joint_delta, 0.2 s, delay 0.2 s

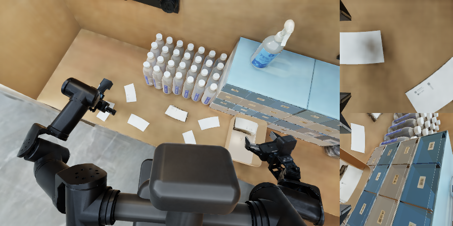R joints 53 -8 -41 -160 -19 51 32, 261 -331 217, 80 21 -57, 26 -97 1, 107. L joints -24 55 -32 -93 38 86 -21, 372 419 22, 2 -4 -100, -37 -93 3, 107. Camera 111 37 962, 28 2 -96, 8 -100 0

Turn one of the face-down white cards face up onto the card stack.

L459507453532493502486500
